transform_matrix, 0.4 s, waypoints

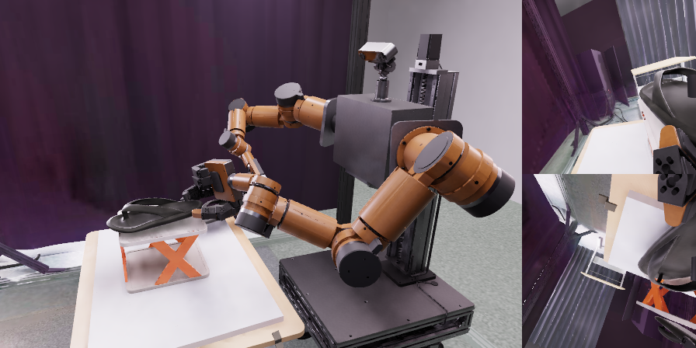R 484 -275 74, 89 1 -45, -16 -93 -33, 38, tips -88 -70 151, -130 -152 141, -57 -109 136, -37 -90 42, -19 -109 35. L 728 39 230, 87 26 -41, 42 -83 36, 38, tips -86 70 151, -129 152 141, -57 109 137, -37 90 43, -18 109 36. Base. Camera 859 1120 729, -30 -89 -34, -95 32 0
right matrix: 0.426 -0.160 0.891 0.484 -0.363 -0.932 0.006 -0.275 0.829 -0.326 -0.455 0.074; gripper: 0.038; thumb: -0.088 -0.070 0.151; index: -0.130 -0.152 0.141; middle: -0.057 -0.109 0.136; ring: -0.037 -0.090 0.042; little: -0.019 -0.109 0.035
left matrix: 0.253 0.416 0.873 0.728 0.487 -0.835 0.257 0.039 0.836 0.360 -0.414 0.230; gripper: 0.038; thumb: -0.086 0.070 0.151; index: -0.129 0.152 0.141; middle: -0.057 0.109 0.137; ring: -0.037 0.090 0.043; little: -0.018 0.109 0.036
base: 0.000 0.000 0.000

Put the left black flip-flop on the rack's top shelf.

right matrix: 0.450 -0.101 0.887 0.481 -0.335 -0.940 0.062 -0.258 0.828 -0.325 -0.457 0.072; gripper: 0.030; thumb: -0.089 -0.070 0.151; index: -0.130 -0.151 0.141; middle: -0.058 -0.109 0.136; ring: -0.038 -0.091 0.042; little: -0.019 -0.109 0.034
left matrix: 0.262 0.413 0.872 0.730 0.484 -0.838 0.252 0.023 0.835 0.356 -0.419 0.226; gripper: 0.030; index: -0.129 0.152 0.140; ring: -0.037 0.091 0.042
